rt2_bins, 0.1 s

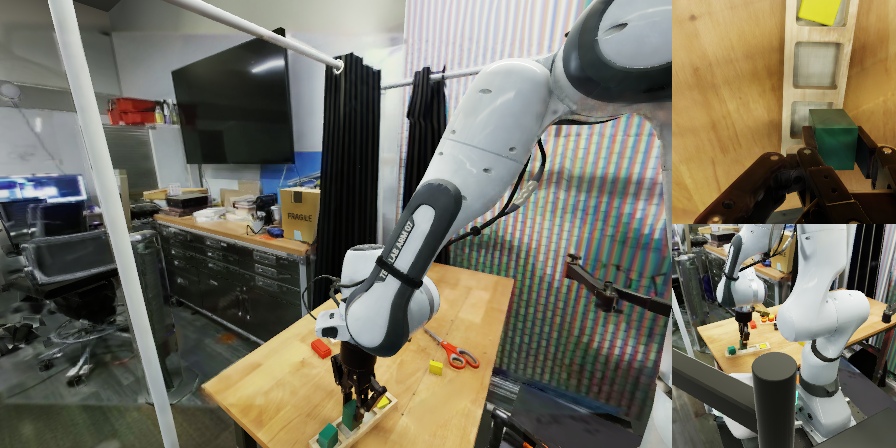R 435 121 63, 1 10 -99, -100 6 0, 29. Camera 134 461 563, 69 -68 -23, -70 -71 -1

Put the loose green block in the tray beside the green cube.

0 128 128 128 128 128 129 255
